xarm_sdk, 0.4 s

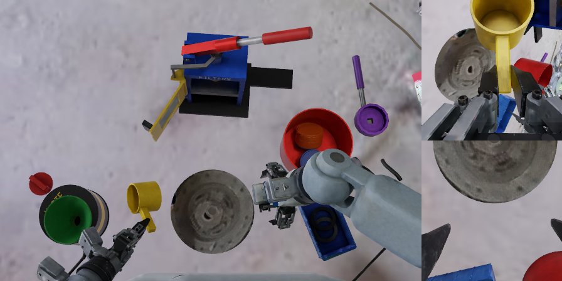R 228 -103 104, -5 29 -96, 99 17 0, 101. L 170 165 197, 59 -44 -68, 59 -35 73, 14. Camera 127 26 1329, 19 0 -98, 0 -100 0
right.set_servo_cartesian([228.2, -103.0, 104.0, -179.8, -17.1, 99.5])
right.set_gripper_position(845)
left.set_servo_cartesian([169.9, 164.7, 196.8, 132.9, 3.3, 56.0])
left.set_gripper_position(117)

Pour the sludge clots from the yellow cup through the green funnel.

right.set_servo_cartesian([228.4, -103.0, 104.1, -179.9, -17.0, 99.6])
right.set_gripper_position(850)
left.set_servo_cartesian([201.9, 180.6, 127.6, 150.8, -10.2, 47.3])
left.set_gripper_position(0)
